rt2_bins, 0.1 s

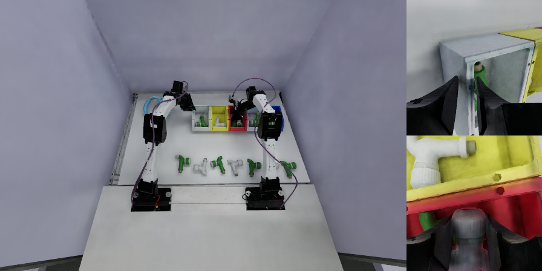R 501 -176 48, 5 75 -66, 97 -19 -15, 39. L 550 93 79, 45 -49 -75, -3 -84 54, 22. Camera -197 32 965, 52 -1 -86, -1 -100 0

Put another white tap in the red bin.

0 127 128 128 127 129 127 120 128 128 128 128 128 128 249
